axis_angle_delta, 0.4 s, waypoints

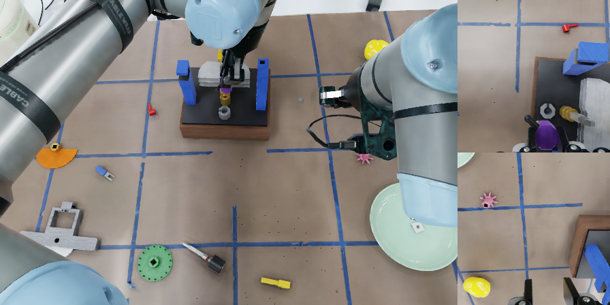R 508 -214 290, 42 0 -91, -1 100 0, 33. L 609 2 240, -1 25 -97, 100 5 1, 23. Camera 177 -28 802, 42 4 -91, -1 -100 -5

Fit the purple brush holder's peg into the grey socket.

right position: 0.0 0.0 0.0; gripper: 3.4
left position: -0.1 0.1 -2.7; rotation: 0.02 0.02 -1.00 20.1; gripper: 1.2
